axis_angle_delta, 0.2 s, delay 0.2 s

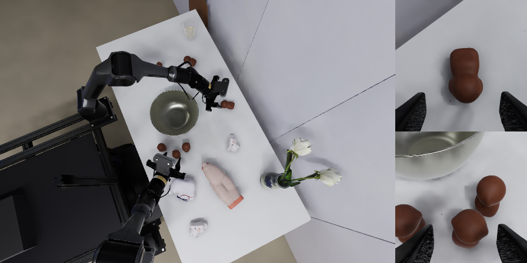R 223 -33 78, 54 54 -65, 71 -70 0, 56. L 528 124 63, 50 -30 -81, -62 -78 -8, 65. Camera 279 -163 953, 10 21 -97, 91 -41 0

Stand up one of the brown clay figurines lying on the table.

right gripper: 5.7
left position: 1.5 -1.3 -3.8; rotation: -0.21 -0.37 0.90 2.1; gripper: 6.6
